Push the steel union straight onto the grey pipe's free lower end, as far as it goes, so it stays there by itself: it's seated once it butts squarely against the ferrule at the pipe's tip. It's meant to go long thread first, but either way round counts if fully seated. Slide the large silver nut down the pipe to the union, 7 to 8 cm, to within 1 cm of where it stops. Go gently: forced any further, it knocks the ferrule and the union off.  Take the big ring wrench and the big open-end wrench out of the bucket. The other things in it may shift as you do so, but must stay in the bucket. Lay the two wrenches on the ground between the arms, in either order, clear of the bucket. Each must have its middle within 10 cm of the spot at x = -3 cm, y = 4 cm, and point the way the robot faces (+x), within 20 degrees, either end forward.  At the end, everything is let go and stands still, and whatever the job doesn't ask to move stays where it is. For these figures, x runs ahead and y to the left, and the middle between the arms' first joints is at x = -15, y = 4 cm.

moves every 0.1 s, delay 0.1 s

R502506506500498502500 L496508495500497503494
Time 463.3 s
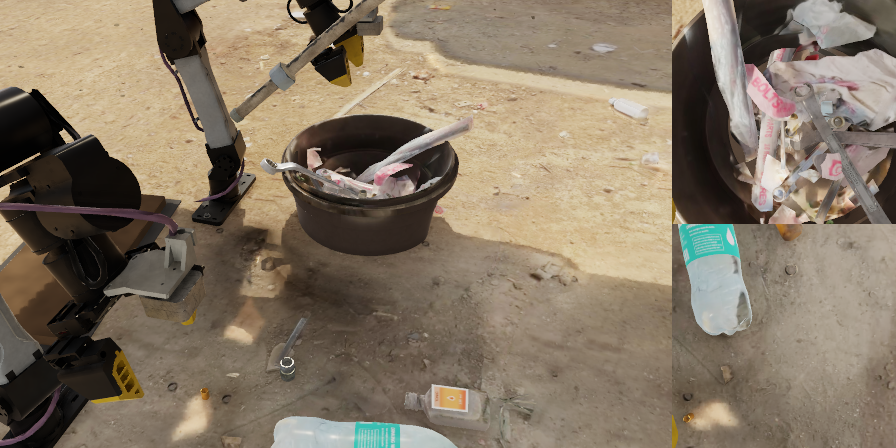C537 R458612346546588486472499404094 L508611518548587489476501403094

R505512511500496504500 L492516491500494506494
R508522520499492507493 L487527485500490510485
R511528525499490509493 L483532484500486511488
R510527523499492508500 L484528487500484510494
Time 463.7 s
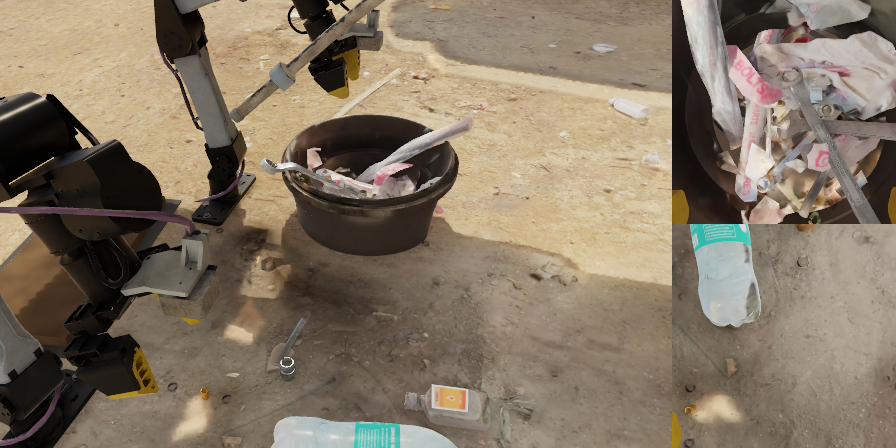C537 R460616351542590489480498402090 L506617513541591490479499402080

R511527522499492509493 L484526489500483509488
R512528522498492509493 L485524490501482508488
R513531525498491510500 L483528488501482509493
R512533526498491510494 L483529487501482510488
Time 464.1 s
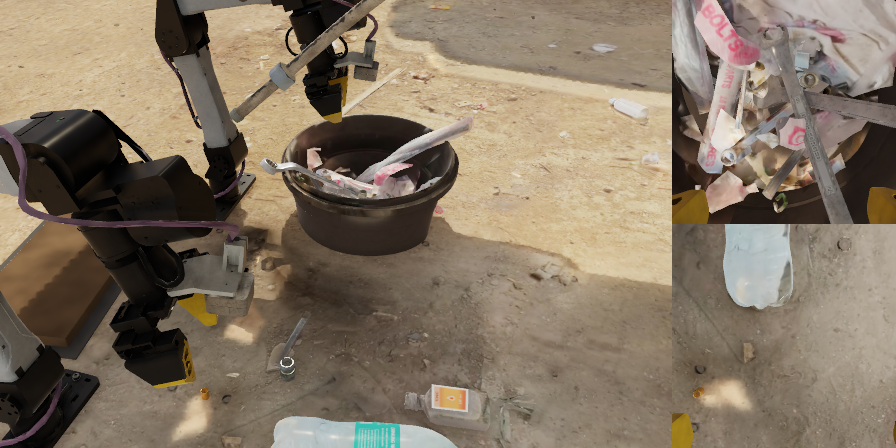C537 R464625360534594494493496400082 L500627507530595495491498400066

R512532526498491510494 L484529488501481510488
R512532526498491510500 L485530488501482511494
R512532526498490510493 L487527490501484510493
R512533526498490511493 L489523492502486508493
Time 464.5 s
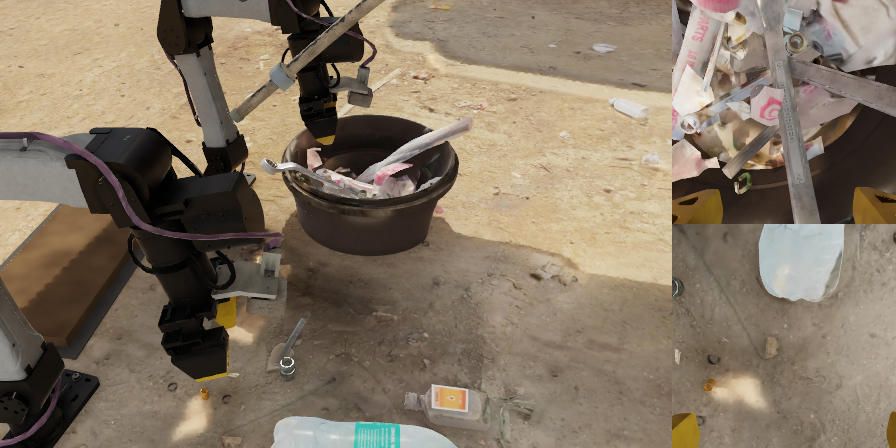C537 R468636370524597496507495400075 L495637502520598499505498400053

R511533527498490511500 L491519493502488507500
R511533527498490511494 L493512497502491505500
R510533528498490511494 L495508501502494503500
R509533527498490511500 L496504503502496502500
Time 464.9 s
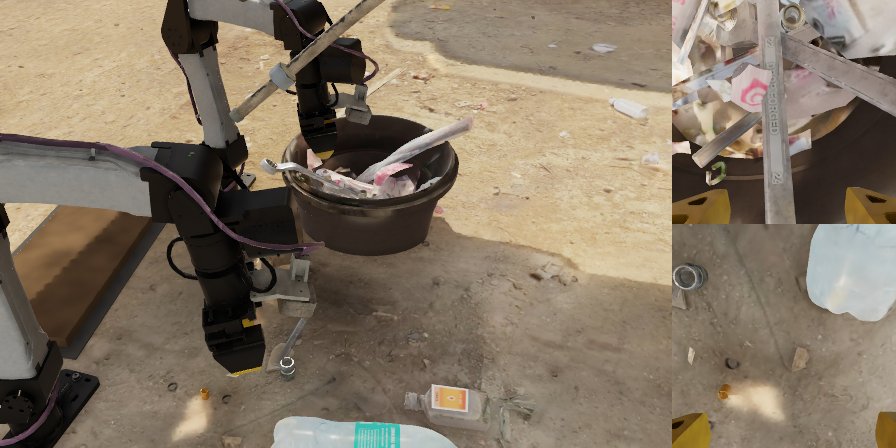C537 R472647379514599498520495402066 L493642499514599501514499401048

R509532527498490511494 L496503503502498502500
R510530527498490510494 L496502503
R512528528499490509500 L496502503
R513525528499490507495 L496502503
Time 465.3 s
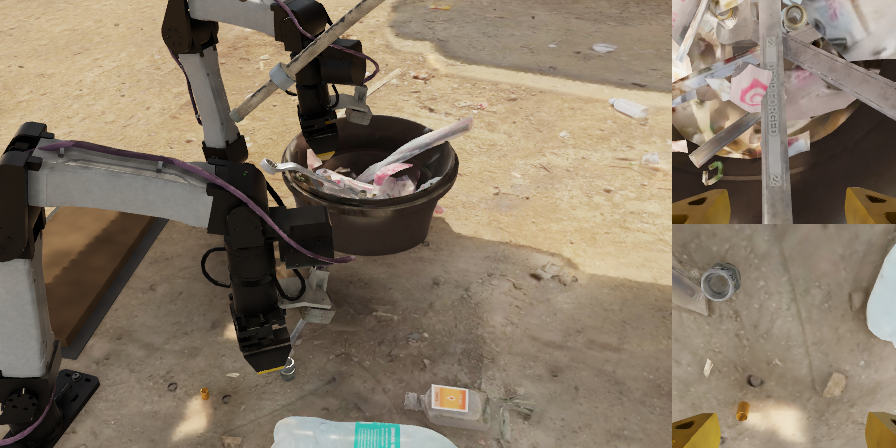C537 R476659389502600497531497405059 L493642499514599501516498401048

R511522526499491507495 L496502503
R509519522500492506500 L497501503
R507515518500493505500 L497501502
R504511513500495505500 L498500502
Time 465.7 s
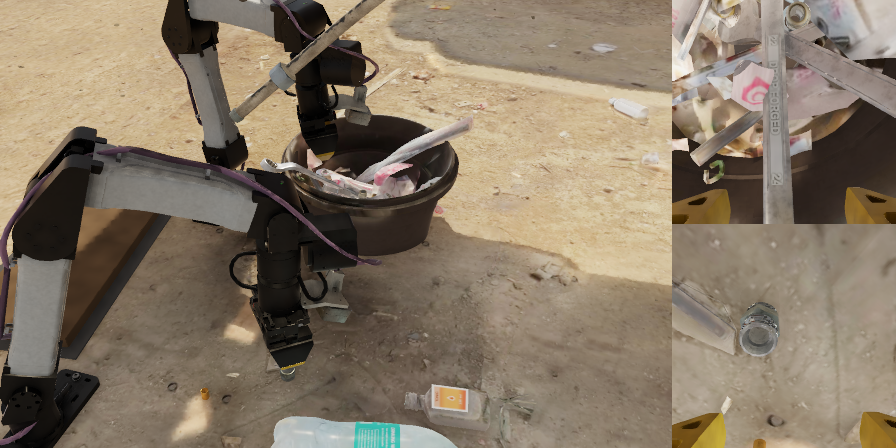C537 R480668397496600495540498408054 L493642500514599502517500401048

R502508512500495504500
R501506511500496504500
R500506510500496504500
R500506509500496504500
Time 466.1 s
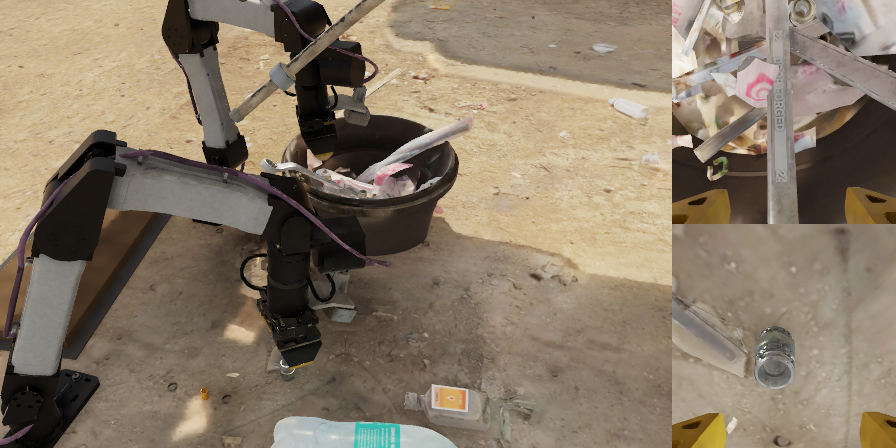C537 R482670399494600495543498410054 L492642500513599503517500401048

R499506509500496505500
R499506509500496505500
R498506509500497505500
R496504506500497505500
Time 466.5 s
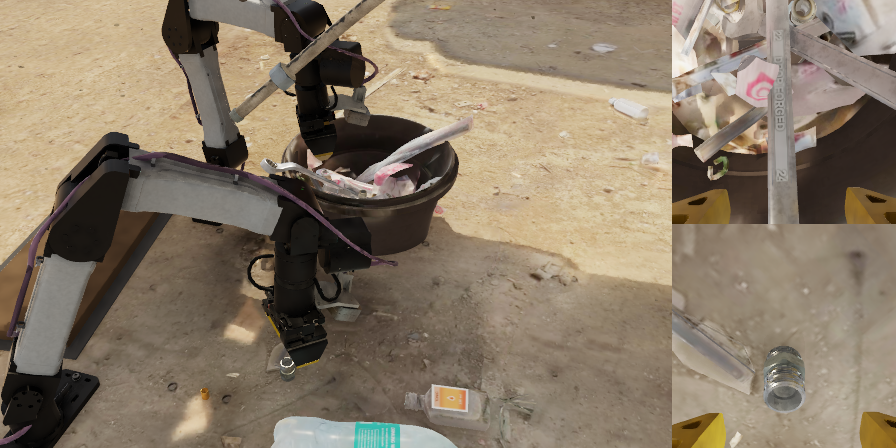C537 R483672402493600495545498411054 L492643500513599503517501401048

R495502505500498504500
R495500503500498504500
R494499503500498504500
R494499503500499504500
R494499503500499504500
